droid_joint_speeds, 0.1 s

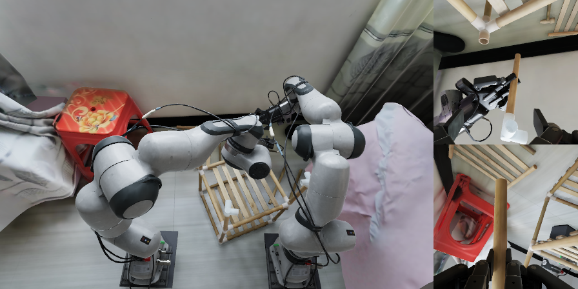R joints 1 35 -8 -95 59 89 20, 588 -157 369, -26 86 -44, -83 -44 -35, 18. L joints -23 4 -34 -125 82 140 70, 446 -164 474, 81 -13 -58, 16 99 0, 89. Camera -170 26 1345, 54 0 -84, 2 -100 2

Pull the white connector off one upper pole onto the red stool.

[0.00, 0.04, 0.02, 0.03, 0.02, 0.05, -0.02, 1.00, 0.07, -0.14, 0.08, -0.05, 0.44, 0.04, 0.15, 0.00]
